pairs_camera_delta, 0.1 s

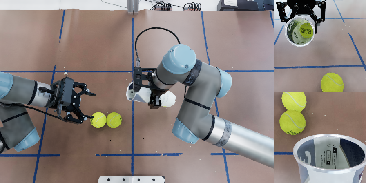R 53 17 733, -19 35 92, 0 -94 35, 74. L -168 57 687, 70 25 66, -1 94 -35, 87. Camera 807, 1 -35 -94

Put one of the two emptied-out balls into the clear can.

R: position x=+0 y=+0 z=+0 grip=-40 | L: position x=-58 y=+39 z=+17 rotation rx=-0.1 ry=-6.9 rz=+2.6 grip=+1
